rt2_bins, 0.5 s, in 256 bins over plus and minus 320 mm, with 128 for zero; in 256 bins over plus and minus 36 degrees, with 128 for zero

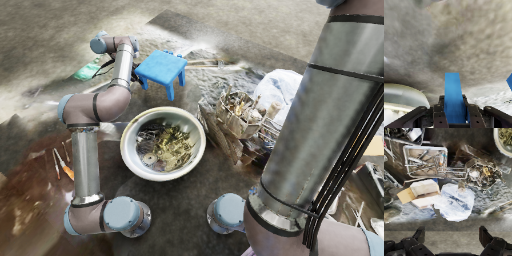R 262 -469 720, 40 -29 -87, 58 81 0, 88. L 737 212 153, -37 -62 -69, 86 -51 0, 31. Camera -105 -47 974, 52 -3 -85, -3 -100 1

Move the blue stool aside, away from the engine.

0 128 128 128 128 128 128 0 128 128 128 128 128 128 255
